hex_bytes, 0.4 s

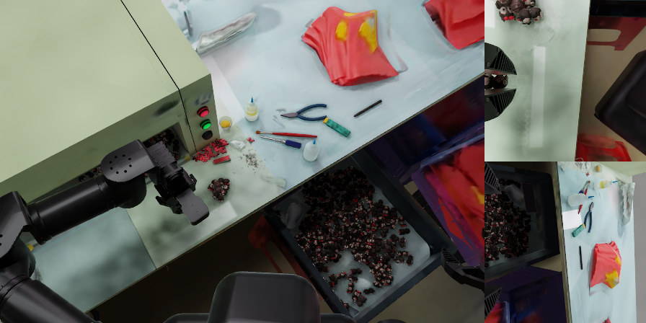R 454 941 207, -30 58 76, 92 -2 38, 94. L -172 1093 327, 2 100 -9, -81 -3 -58, 16. Camera 1142, -1 92 38, 100 2 0

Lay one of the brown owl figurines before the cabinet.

8008008008008008000008B8C878228278DC97BE58
